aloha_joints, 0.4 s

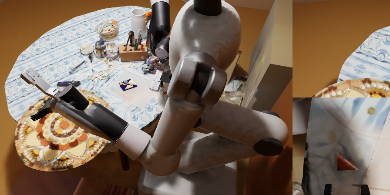R joints 83 40 -131 -134 103 56 -44, 128 -155 42, -6 -6 -100, 98 -18 -5, 37. L joints -16 18 7 -103 -27 61 8, 563 227 184, 79 -11 -60, -14 -99 -1, 69. Camera 15 655 924, 17 -62 -77, -97 -26 0
[-0.277, 0.322, 0.126, -1.795, -0.477, 1.073, 0.140, 1.00, 1.449, 0.701, -2.285, -2.346, 1.800, 0.986, -0.763, 0.53]

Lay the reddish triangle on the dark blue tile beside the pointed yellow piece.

[-0.277, 0.322, 0.126, -1.795, -0.477, 1.073, 0.140, 1.00, 1.400, 0.685, -2.302, -2.344, 1.738, 0.920, -0.819, 0.53]
